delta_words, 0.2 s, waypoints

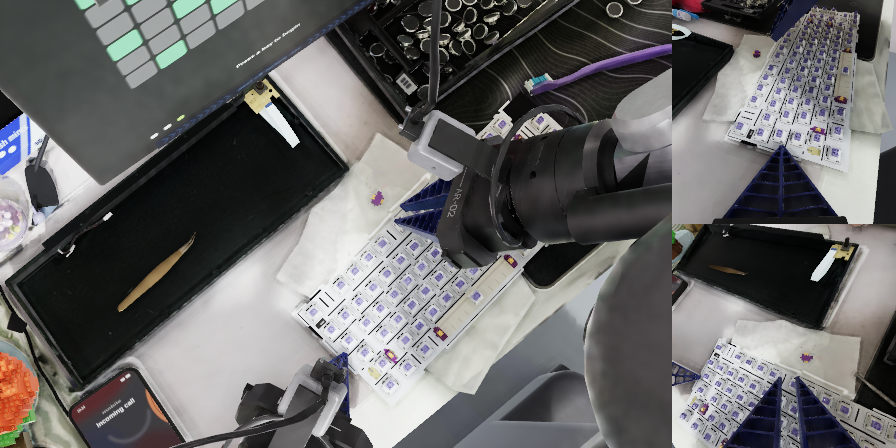R 66 812 184, -68 73 7, 33 23 92, 16. L 5 846 47, 37 56 74, 90 -1 -44, 0. Camera 861, 0 98 21, 100 0 0

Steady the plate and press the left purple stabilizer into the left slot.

R right 5 down 4 near 3 tipaway 4 cw 3 tipleft 2 close 1 L right 0 tipaway 0
